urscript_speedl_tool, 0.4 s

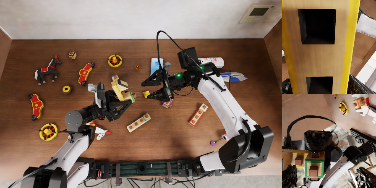R 33 585 266, -93 33 -16, 37 85 -38, 62. L -41 572 228, 92 -19 34, 20 -51 -84, 53. Camera 860, 1 92 39, 100 -1 0

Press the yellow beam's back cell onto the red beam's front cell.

speedl(in_tool([-0.020, -0.010, 0.019, 0.07, -0.05, 0.10]), a=5) # right
rq_move(86) # right
speedl(in_tool([0.000, 0.000, 0.000, 0.00, 0.00, 0.00]), a=5) # left
rq_move(222) # left
